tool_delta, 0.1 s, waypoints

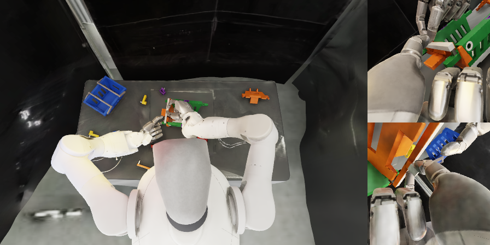R -91 1089 443, -69 71 16, -29 -6 -96, 10, tips -43 -85 194, -42 -102 194, -25 -77 96, -5 -80 91, 13 -87 82. L -112 1107 390, 81 -22 55, 27 96 -2, 47, tips -50 68 198, -49 125 198, -25 77 98, -4 79 93, 14 85 83. Camera 1210, 0 95 32, 100 0 0

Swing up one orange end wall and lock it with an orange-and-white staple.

R504500504500500500490t500500500i500500500 L499500499499500502503t500500500i500500500
